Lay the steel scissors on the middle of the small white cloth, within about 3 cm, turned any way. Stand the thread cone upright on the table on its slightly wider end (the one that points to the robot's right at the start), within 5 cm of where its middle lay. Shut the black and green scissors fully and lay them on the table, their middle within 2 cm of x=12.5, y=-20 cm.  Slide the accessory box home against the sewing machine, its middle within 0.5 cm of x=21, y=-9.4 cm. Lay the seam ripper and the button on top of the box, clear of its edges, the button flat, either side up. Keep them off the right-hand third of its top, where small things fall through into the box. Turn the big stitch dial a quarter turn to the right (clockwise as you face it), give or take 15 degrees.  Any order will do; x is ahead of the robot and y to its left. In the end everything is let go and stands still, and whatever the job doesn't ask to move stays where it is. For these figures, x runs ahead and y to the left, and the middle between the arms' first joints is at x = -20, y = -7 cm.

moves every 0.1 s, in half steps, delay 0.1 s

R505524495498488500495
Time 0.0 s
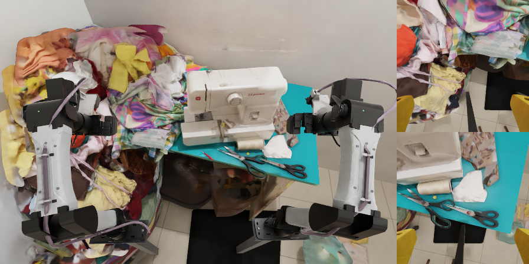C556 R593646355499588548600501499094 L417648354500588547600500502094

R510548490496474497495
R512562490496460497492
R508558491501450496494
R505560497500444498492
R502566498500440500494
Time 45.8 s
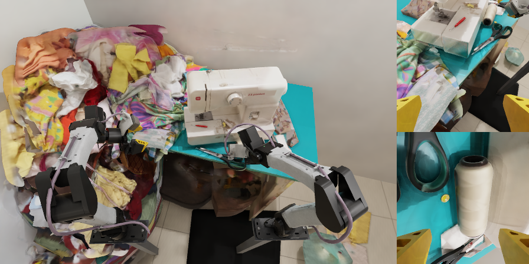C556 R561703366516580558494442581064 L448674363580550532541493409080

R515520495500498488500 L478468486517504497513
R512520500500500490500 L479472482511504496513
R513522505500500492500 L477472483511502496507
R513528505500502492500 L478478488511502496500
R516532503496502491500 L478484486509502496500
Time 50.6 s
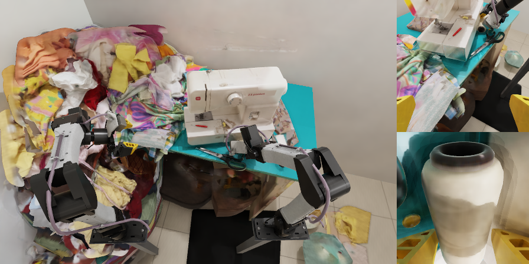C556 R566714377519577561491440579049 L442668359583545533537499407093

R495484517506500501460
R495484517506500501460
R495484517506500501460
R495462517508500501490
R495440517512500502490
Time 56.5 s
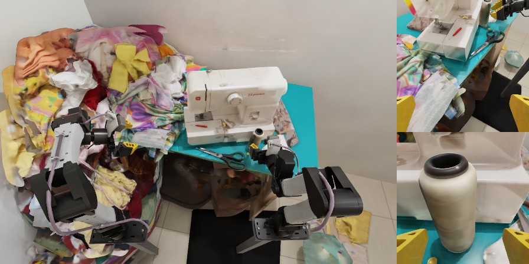C556 R574700370484531594598499517071 L442668359583545533537498407093

R484440479503468464494
R477438483503462462494
R473448479502458460494
R473452479500458459500
R470452478500456459500
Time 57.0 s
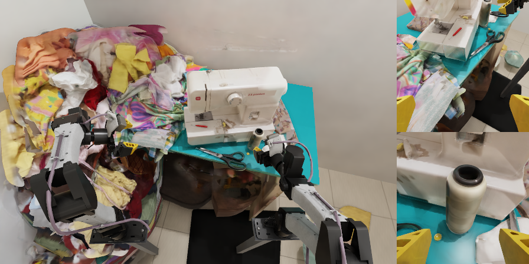C556 R572694364476546586592482535063 L442668359583545533537498407093

R468452478500454459500
R470452478502454460494
R472454478502456460494
R473462479497456461494
R471470480495456460500
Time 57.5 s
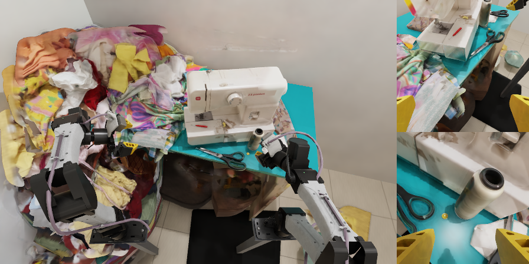C556 R570689357471561573576468557056 L442668359583545533537498407093

R474474485495456460500
R478476488495458460500
R481484492493460460494
R482488497493460460494
R484494501493462460495
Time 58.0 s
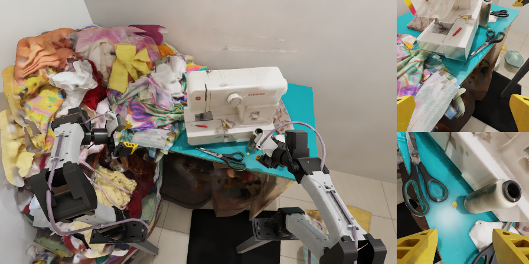C556 R566686354471575559551460576049 L442668359583545533537498407093

R485500503493462460500
R486504510493462460500
R489508514491462460500
R488516518489462459494
R488520522489462461494
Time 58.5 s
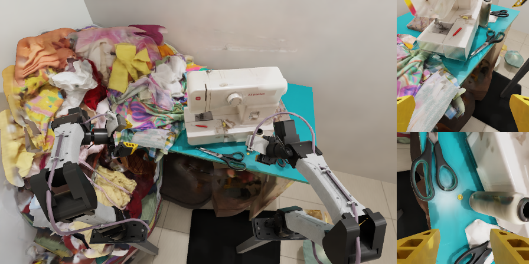C556 R564688355479587545523460588044 L442668359583545533537498407093

R488522522489462461495
R488522522489462461500
R488522522489462461500
R490524522489462461500
R490524522487462461494
